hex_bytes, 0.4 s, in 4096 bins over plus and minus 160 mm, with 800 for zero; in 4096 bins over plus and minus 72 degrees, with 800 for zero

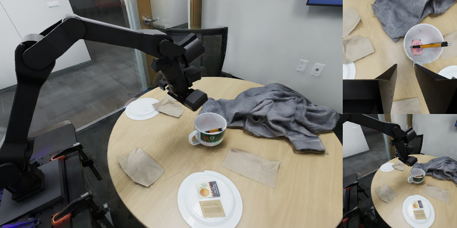R 26 361 490, 28 94 21, 59 1 -81, 30. Camera 531, -5 63 77, 100 8 0

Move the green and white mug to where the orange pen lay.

done
